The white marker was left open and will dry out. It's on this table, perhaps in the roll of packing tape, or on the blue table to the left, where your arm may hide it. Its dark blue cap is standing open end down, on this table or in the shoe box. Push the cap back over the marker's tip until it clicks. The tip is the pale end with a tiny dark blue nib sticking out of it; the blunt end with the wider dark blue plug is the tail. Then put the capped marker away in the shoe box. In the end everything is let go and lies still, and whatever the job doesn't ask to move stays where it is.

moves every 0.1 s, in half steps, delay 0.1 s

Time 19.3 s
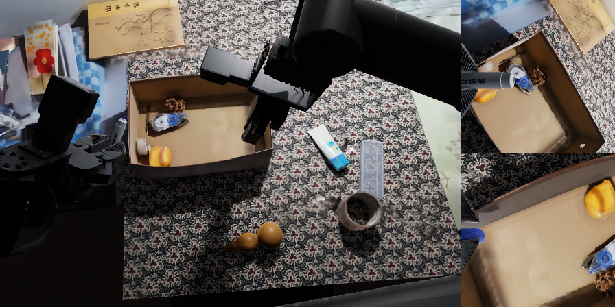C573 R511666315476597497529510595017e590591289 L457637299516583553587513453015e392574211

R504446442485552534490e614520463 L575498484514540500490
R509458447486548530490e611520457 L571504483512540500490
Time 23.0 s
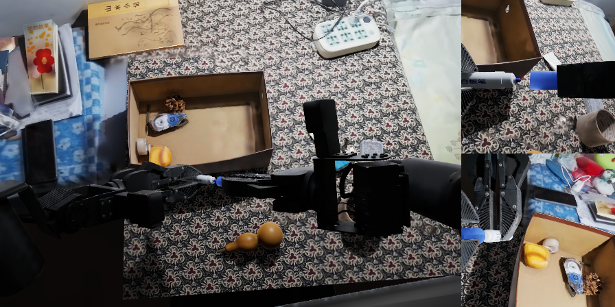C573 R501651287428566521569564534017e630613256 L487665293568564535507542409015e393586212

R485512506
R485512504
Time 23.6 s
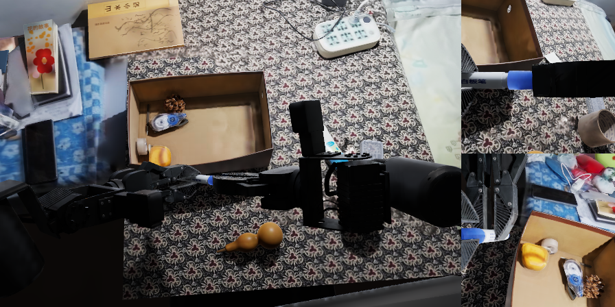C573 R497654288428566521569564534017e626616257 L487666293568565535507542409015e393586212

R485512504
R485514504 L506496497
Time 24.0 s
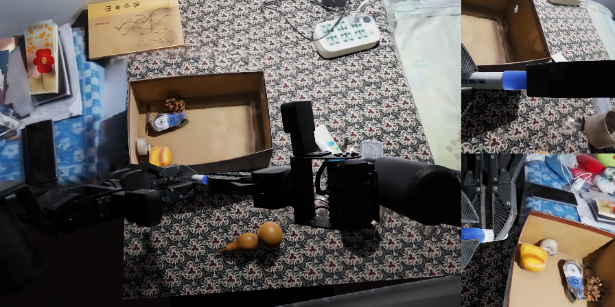C573 R494656289428566521569564534017e624618258 L485667293566566536507542409015e393586212

R492508503 L519488496503504496490
R491510505 L521486495503504494490
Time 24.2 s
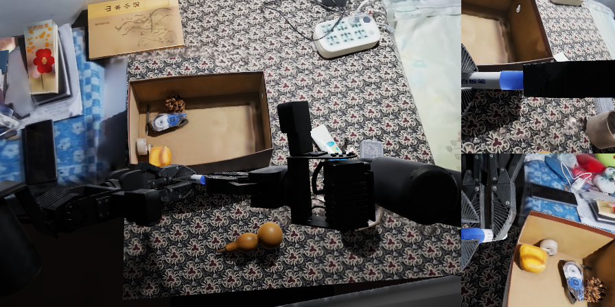C573 R494656289428566521569564534017e623618258 L484667294566566536507542409015e393586212

R489510505 L523486495503504494490
R500500500 L525484493503506494490
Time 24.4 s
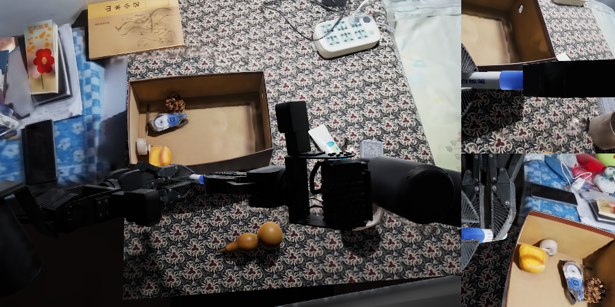C573 R493657290428566521569564534017e622619258 L483668294565567536508542409015e393586212

R500500500 L527480492501506492490
L527480492501506492490
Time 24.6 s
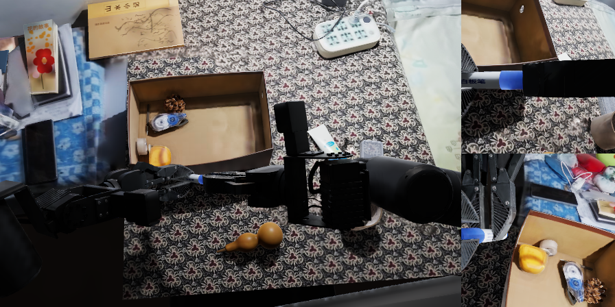C573 R493657289428566521569564534017e622619258 L484668294565567536507542409015e393586212

L525482493501504494490
L525482493503504494490
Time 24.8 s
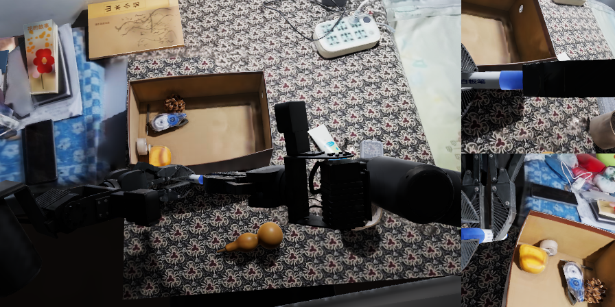C573 R493657289428566521569564534017e622619258 L484668294565567536507542409015e393586212

L527482494503506494490
L527482494503506494490
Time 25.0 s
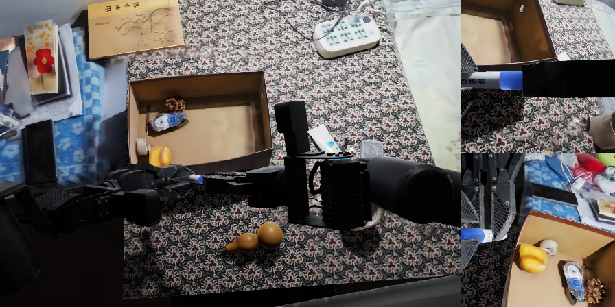C573 R493657289428566521569564534017e622619258 L484668294565567536507542409015e393586212

L527482492501506494490
R500500502 L525482491501504492490
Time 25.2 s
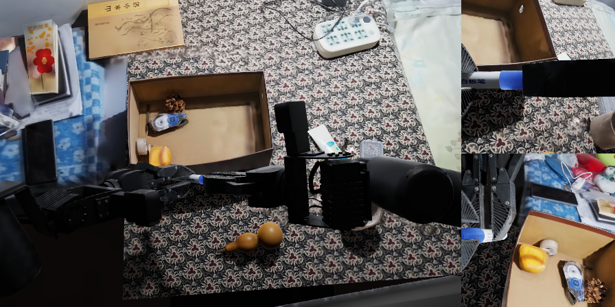C573 R493657289428566521569564534017e622619258 L484668294565567536507542409015e393586212

R502498500 L525482493501504492490
R504496501500500500514 L525482493503506494490
R508494499 L525482495503506494490
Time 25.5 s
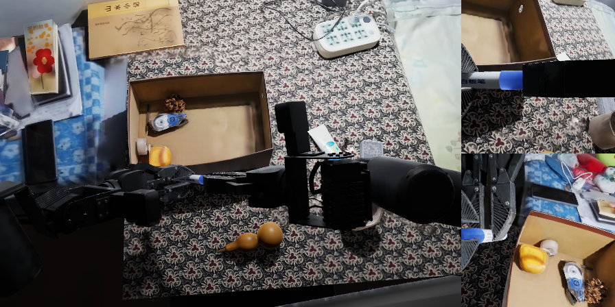C573 R493657289428566521569564534018e623618258 L484668293566566536507542409015e393586212

R510492499500500500516 L521486495503504494490
R510488499500500500509 L497498504
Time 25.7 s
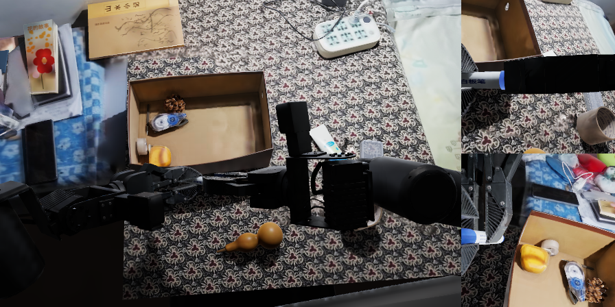C573 R494657289428566520569564534027e623618258 L488666292568564535506542410015e393586212

R514486498502500500516 L495502503
R518482498502500500513 L495504503
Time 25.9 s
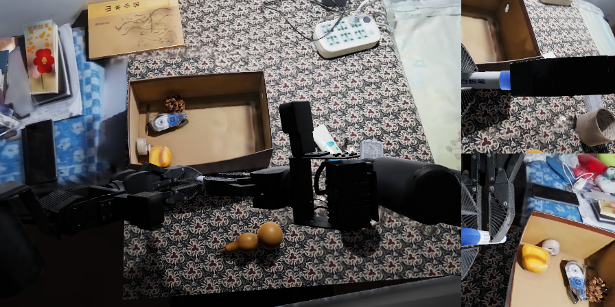C573 R495655288428566520568564534036e625617258 L487666293568564535507542410015e393586212

R531474494500500500513 L495494505497500504490
R540468489500500500507 L495484505497500508490
